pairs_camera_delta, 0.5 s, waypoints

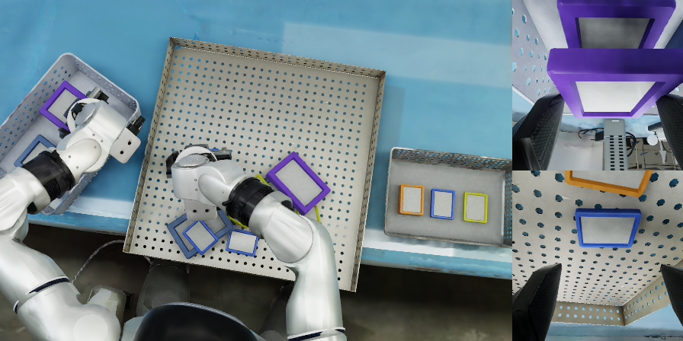R -93 -27 936, -2 -22 97, -100 7 -1, 74. L -299 -91 919, -47 -17 87, -59 79 -16, 65. Camera 966, 0 -19 -98

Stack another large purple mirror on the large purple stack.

R: position x=+2 y=+8 z=+31 rotation rx=+1.4 ry=-0.1 rz=+0.9 grip=+1 | L: position x=+1 y=+5 z=+24 rotation rx=+0.0 ry=+0.1 rz=+0.0 grip=-15
